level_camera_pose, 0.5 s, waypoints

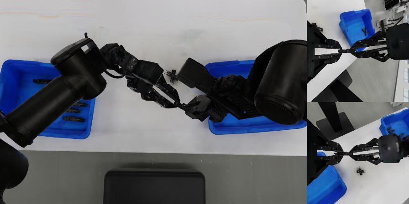R 112 701 83, -29 96 1, 50 14 85, 14. L 64 734 108, 69 61 -40, -51 0 -86, 13. Camera 851, 0 99 14, 100 0 0
R528675271471596501550514585014 L516684277569561460449500414013

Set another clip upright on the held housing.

R526677271471596501550514585000 L516684277569561461449501414000
